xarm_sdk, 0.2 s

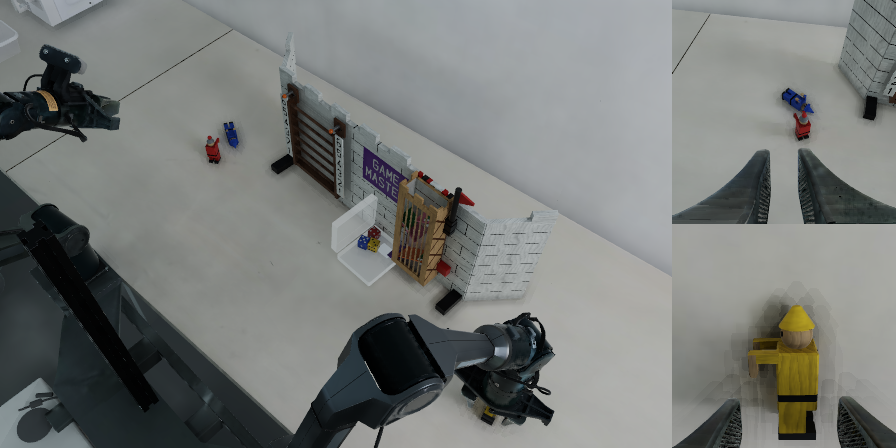R 325 -423 28, -3 1 -100, 24 -97 -1, 53. L 185 351 290, 78 23 -58, 28 -96 0, 17. Camera -108 -512 1010, 43 43 -79, 70 -71 -1
right.set_servo_cartesian([325.0, -422.5, 28.0, -179.3, 1.3, 13.9])
right.set_gripper_position(454)
left.set_servo_cartesian([184.8, 351.5, 289.9, -179.8, -54.7, 16.1])
left.set_gripper_position(146)

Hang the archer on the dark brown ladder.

right.set_servo_cartesian([330.4, -423.8, 14.1, -180.0, -0.1, 13.7])
left.set_servo_cartesian([184.9, 351.6, 289.9, -180.0, -54.7, 16.3])
left.set_gripper_position(155)
